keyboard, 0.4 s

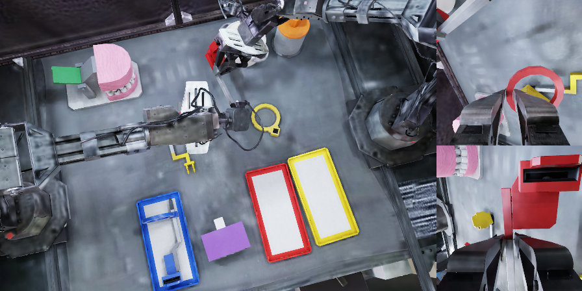R -4 779 382, -63 73 -28, 69 69 24, 9. L -77 779 276, -19 88 43, 0 44 -90, 8. Camera 887, 0 97 24, 100 1 0

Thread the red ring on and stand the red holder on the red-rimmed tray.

R> a46 f22 w27 k1 e6 l6 x9 L> d7 r8 s1 i11 e1 j1 x8
